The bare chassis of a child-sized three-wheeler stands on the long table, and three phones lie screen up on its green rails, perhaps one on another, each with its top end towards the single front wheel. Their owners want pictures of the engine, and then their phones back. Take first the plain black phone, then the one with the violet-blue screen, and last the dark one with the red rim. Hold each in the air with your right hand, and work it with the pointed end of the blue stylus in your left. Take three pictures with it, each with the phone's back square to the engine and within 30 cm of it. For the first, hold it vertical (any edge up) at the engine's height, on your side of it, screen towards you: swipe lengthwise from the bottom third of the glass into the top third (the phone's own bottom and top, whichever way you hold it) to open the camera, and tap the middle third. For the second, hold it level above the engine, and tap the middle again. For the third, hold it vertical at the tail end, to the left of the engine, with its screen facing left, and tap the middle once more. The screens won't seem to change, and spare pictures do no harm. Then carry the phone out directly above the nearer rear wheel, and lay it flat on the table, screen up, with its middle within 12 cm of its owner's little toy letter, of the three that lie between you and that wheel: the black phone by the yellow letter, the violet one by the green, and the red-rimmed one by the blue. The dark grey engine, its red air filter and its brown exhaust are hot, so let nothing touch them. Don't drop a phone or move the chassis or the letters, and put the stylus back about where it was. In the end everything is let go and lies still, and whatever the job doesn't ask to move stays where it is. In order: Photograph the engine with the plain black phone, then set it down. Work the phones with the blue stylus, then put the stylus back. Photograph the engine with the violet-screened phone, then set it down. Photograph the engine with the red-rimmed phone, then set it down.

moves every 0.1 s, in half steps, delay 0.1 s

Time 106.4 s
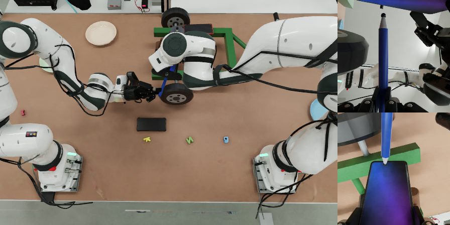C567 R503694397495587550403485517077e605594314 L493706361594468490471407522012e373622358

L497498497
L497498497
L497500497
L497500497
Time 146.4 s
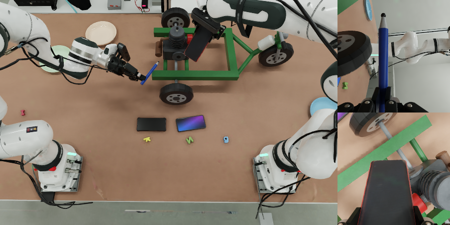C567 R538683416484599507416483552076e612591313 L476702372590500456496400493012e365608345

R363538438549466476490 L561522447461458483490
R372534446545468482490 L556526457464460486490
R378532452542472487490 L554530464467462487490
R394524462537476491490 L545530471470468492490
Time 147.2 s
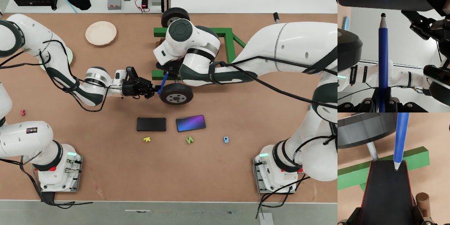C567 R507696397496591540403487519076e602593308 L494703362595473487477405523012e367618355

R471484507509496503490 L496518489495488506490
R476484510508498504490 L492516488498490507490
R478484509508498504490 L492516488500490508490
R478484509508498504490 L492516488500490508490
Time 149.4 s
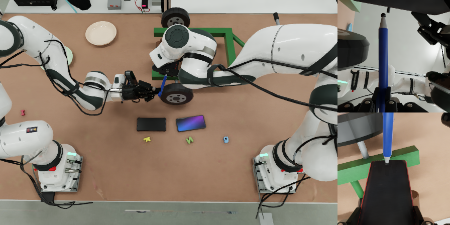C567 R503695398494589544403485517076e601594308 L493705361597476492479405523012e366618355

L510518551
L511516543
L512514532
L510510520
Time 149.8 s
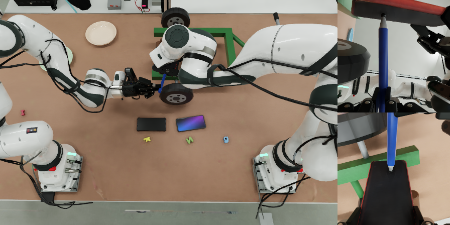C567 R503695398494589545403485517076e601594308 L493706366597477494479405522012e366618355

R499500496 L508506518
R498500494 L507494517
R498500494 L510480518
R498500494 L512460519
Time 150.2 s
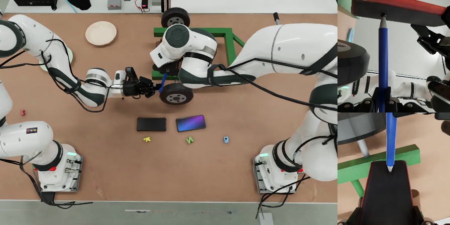C567 R503695398494589545403485517076e601594308 L494706366597477493479405523012e367618355

R498500494 L515440521
R499500496 L513426523
L512418526
L508418525
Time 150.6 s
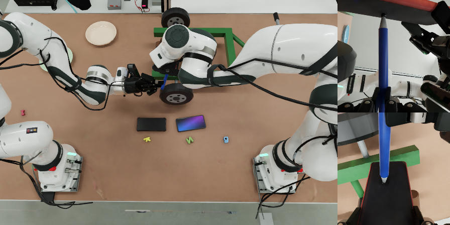C567 R503695398494589545403485517076e601594308 L497697367597476491478405523012e368613351

L503422524
L499432523
L495440525
L493460523
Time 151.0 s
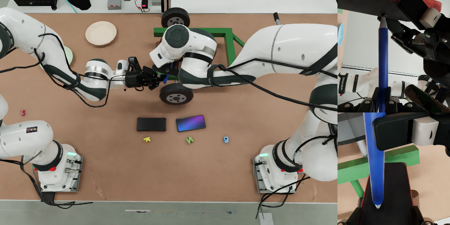C567 R503694398494589545403485517076e601594308 L499688368597476491479405523012e369607345

L490476522
L485484500
L483484480
L480494469
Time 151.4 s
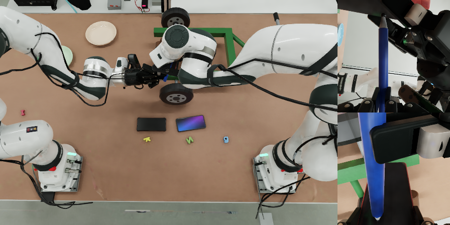C567 R503694398493589545403485516076e601594308 L499685367597478491480405523012e370603340

R504500501 L477504461
R505500503 L475526474503496497490
R505500503 L476542491505496494490
R503500503 L480542510504496492490
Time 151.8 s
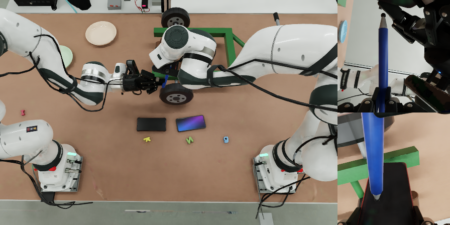C567 R503695397494589545403485516076e601594308 L497689361598480491482404524012e370603339

L488542523503496491490
L499530532503500489490
L508520537503502489490
L511512541503504489490
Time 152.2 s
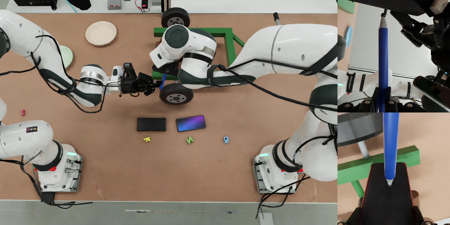C567 R503695398494589545403485517076e601594308 L494694363598481494483404523012e370604341

L513508540503504489490
L513510534503504491490
L511510530501504491490
L511512528502506493490
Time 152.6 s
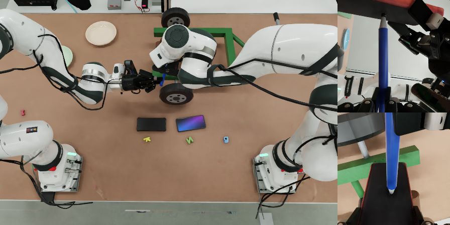C567 R503695398494589544403485517076e601594308 L495694368598479495481404522012e369607344

L509512529502506493490
R497500497 L508512527500504494490
R496500495 L508512525500504494490
R496500493 L508512525500504494490
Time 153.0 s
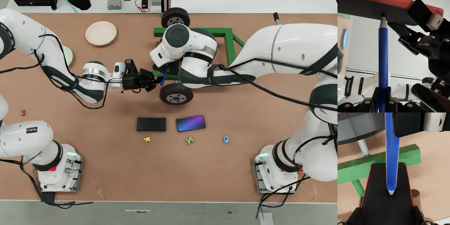C567 R504694398494589545403485518076e601594308 L495694368598479494481404522012e369607345

R496500493 L508512525500504494490
R496500493 L503508497500502494490
R496500493 L499504471500502494490
R496496501497502503490 L500496466496504495490
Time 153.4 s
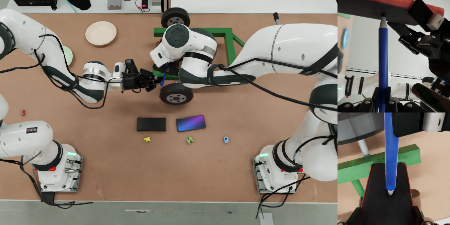C567 R503695398494589544403485517076e601594308 L496694368598479493481404522012e369607345

R499490511494506506490 L500488466496508495490
R508476537486514515490 L501464477491514497490
R510460560479520521490 L502444487483522499490
R517442587472528532490 L504418505474532504490
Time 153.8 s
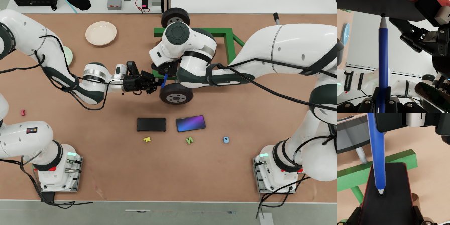C567 R502694397491592539404481523076e601594308 L497693364597478491481405526012e370607344

R519428601466534538490 L505396524469538508490
R520426603461538544490 L505384544465540515490
R519426595458540547490 L505382557464538518490
R517434587455540550490 L506382567461534523490
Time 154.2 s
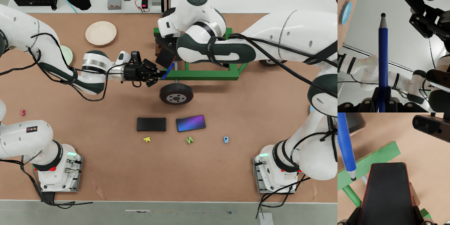C567 R505685409477594524416468545076e603594312 L499680369596479479491411545012e370602338

R517442581453538550490 L505382576460530525490
R521454579453538550490 L507380588460526527490
R523464581453540550490 L508380598461522529490
R526476582452542553490 L510382612462516533490
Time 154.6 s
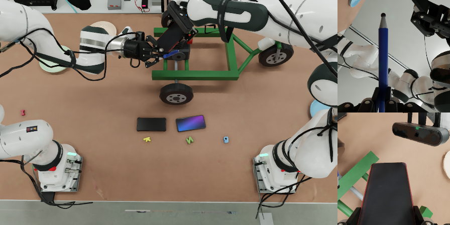C567 R508675419451587506442462573076e607594317 L502659381594487468512425566012e372598332

R528486581450542553490 L512386624463510535490
R528496577449542552490 L518400637465502536490
R529500573447544552490 L522414644465498536490
R522504564448542548490 L529446646467492535490
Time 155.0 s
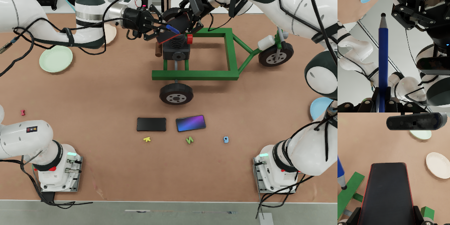C567 R512673426431572499468471590076e608596322 L504643396594496467525441577012e373598332

R517508555450540547490 L532474649466490534490
R511510541456534539490 L530506642471488528490
R509512529460528531490 L527528632473488521490
R507510517469520522490 L521542607479492515490
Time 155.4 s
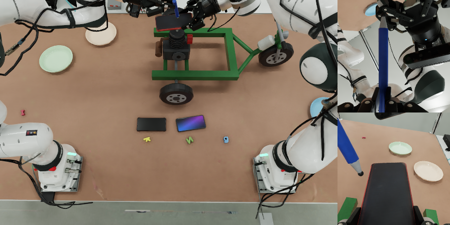C567 R514674433414552499493490599076e609598328 L508634415596511474528460587012e376601336

R506504513476516516490 L516544585484494509490
R507500510484510509490 L508540560491498505490
R509498510487508506490 L504532545495498504490
R511500509491506505490 L500530534
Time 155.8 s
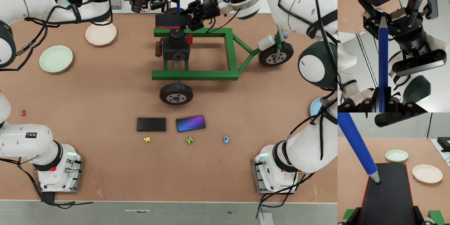C567 R513674434412547500498497600076e609599329 L510636422596513476527466590012e378605341

R512500511492504502490 L497528530
R514502510494504502490 L496528528
R514502510494504502490 L496528526
R514502510494502502490 L497524524
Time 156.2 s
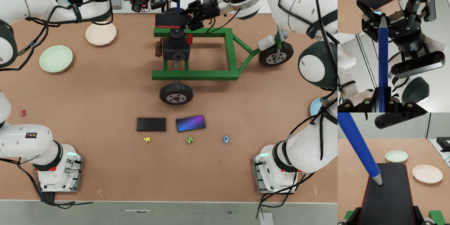C567 R513674434411546500499499600076e609599329 L510637423596514476527467590012e378606342

R509502508 L502518518
R503502503 L504510511
R497502503 L503502503
R494502502 L501496497
